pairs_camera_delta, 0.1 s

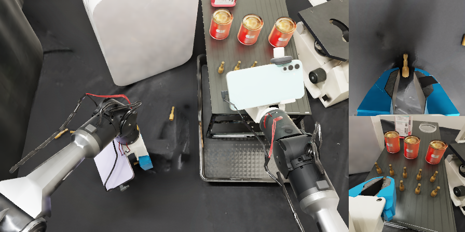R 167 -89 786, -10 -53 84, 99 -10 6, 5. L -84 120 897, 8 37 93, -38 -85 37, 25. Camera 886, 2 -40 -92

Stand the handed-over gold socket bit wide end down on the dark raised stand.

R: position x=+1 y=+1 z=+1 rotation rx=-0.2 ry=-0.2 rz=+0.4 grip=-5 | L: position x=+3 y=+1 z=+2 rotation rx=+0.3 ry=+0.3 rz=+0.1 grip=+1
